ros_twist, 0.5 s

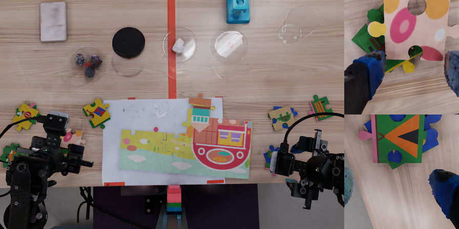R 126 -273 40, 5 19 -98, 98 -20 1, 59. L 180 247 38, 25 -6 -97, -22 -97 0, 44. Camera 160 3 848, 11 0 -99, -2 -100 0

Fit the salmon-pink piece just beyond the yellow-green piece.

right_twist: {linear: {x: 0.000, y: 0.000, z: 0.000}, angular: {x: 0.00, y: 0.00, z: 0.00}}
right_gripper: {position: 0.058}
left_twist: {linear: {x: 0.034, y: -0.226, z: 0.004}, angular: {x: 0.00, y: 0.02, z: -1.51}}
left_gripper: {position: 0.040}
